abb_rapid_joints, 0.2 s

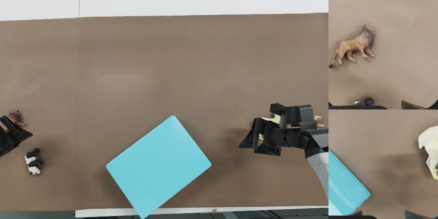R joints 5 119 101 -67 -28 21, 370 -284 105, 4 47 -88, -25 -85 -46, 74. L joints 20 117 100 -52 4 -15, 419 531 92, 36 5 -93, 53 -83 16, 65. Camera 409 8 865, 14 1 -99, -2 -100 -1
T_ROB_R: MoveAbsJ [4.7,119.0,101.1,-66.8,-27.7,21.3], vmax, fine, tool0;
T_ROB_R: g_MoveTo 74.0;
T_ROB_L: MoveAbsJ [19.6,116.6,99.7,-52.5,4.2,-15.4], vmax, fine, tool0;
T_ROB_L: g_MoveTo 64.8;

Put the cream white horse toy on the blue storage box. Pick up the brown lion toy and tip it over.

T_ROB_R: MoveAbsJ [2.8,119.0,101.9,-66.3,-27.5,10.8], vmax, fine, tool0;
T_ROB_R: g_MoveTo 73.9;
T_ROB_L: MoveAbsJ [22.3,120.2,102.9,-49.8,3.2,-4.0], vmax, fine, tool0;
T_ROB_L: g_MoveTo 64.3;
